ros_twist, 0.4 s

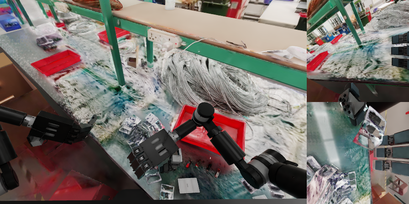R 272 4 104, 10 5 -99, -5 -100 -6, 48, tips -111 -57 136, -122 -127 132, -90 -138 132, -63 -152 127. L 464 420 197, 89 31 -35, 31 -95 -5, 114, tips -111 41 144, -161 174 130, -136 197 129, -109 215 122. Base. Camera 41 -2 768, 70 1 -72, 0 -100 -1

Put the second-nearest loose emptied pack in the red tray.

right_twist: {linear: {x: 0.010, y: -0.017, z: 0.004}, angular: {x: 0.00, y: -0.01, z: -0.04}}
right_gripper: {position: 0.048}
right_thumb: {thumb_x: 0.000, thumb_y: 0.000, thumb_z: 0.000}
right_index: {index_x: 0.000, index_y: 0.000, index_z: 0.000}
right_middle: {middle_x: 0.000, middle_y: 0.000, middle_z: 0.000}
right_ring: {ring_x: 0.000, ring_y: 0.000, ring_z: 0.000}
left_twist: {linear: {x: 0.000, y: 0.000, z: 0.000}, angular: {x: 0.00, y: 0.00, z: 0.00}}
left_gripper: {position: 0.114}
left_thumb: {thumb_x: 0.000, thumb_y: 0.000, thumb_z: 0.000}
left_index: {index_x: 0.000, index_y: 0.000, index_z: 0.000}
left_middle: {middle_x: 0.000, middle_y: 0.000, middle_z: 0.000}
left_ring: {ring_x: 0.000, ring_y: 0.000, ring_z: 0.000}
cmd_vel: {linear: {x: 0.000, y: 0.000}, angular: {z: 0.003}}
